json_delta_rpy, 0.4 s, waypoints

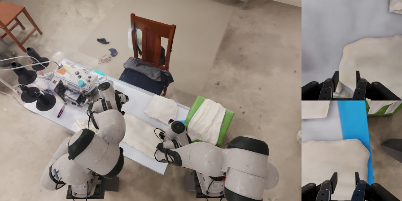R 169 -127 77, 5 9 -99, -55 -83 -10, 38. L 365 206 81, -8 -7 -99, -55 -83 10, 38. Camera -145 -40 1288, 46 1 -89, -1 -100 -2

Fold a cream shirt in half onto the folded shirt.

{"right": {"position": {"x": -4.0, "y": 8.0, "z": 0.0}, "rotation": {"roll": 0.5, "pitch": -0.9, "yaw": 0.0}}, "left": {"position": {"x": -7.9, "y": 24.0, "z": -6.0}, "rotation": {"roll": -1.1, "pitch": -0.4, "yaw": 0.1}}}
